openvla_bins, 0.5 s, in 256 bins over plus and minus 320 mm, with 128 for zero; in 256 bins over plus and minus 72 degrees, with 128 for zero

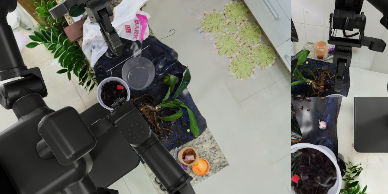R -96 44 1063, -12 -3 99, -55 -83 -9, 24. L -89 -143 827, 36 80 48, -43 -31 85, 24. Camera 1198, 0 -15 -99

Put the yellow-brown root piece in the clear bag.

128 128 128 128 128 128 65 130 122 110 122 137 125 66
